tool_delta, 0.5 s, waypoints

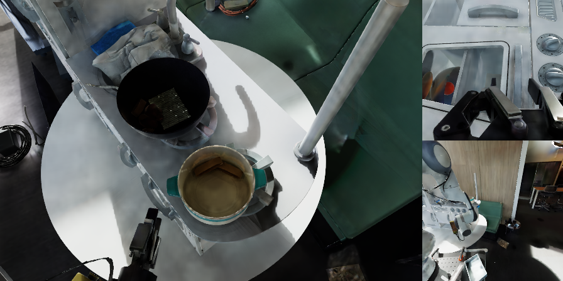R -134 700 167, 17 14 98, 0 -99 14, 52. Camera 805, -1 89 45, 100 1 0

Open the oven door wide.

R506509533497500502501
